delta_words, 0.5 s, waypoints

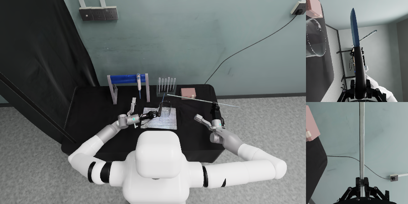R 416 1010 632, 8 0 100, 19 -98 -1, 8. L 33 1004 553, 97 -1 25, 1 -99 -10, 23. Camera 1222, 0 84 54, 100 0 0

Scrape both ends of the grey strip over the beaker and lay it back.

R left 1 up 28 away 1 tipaway 4 tipleft 39 close 6 L right 0 close 11
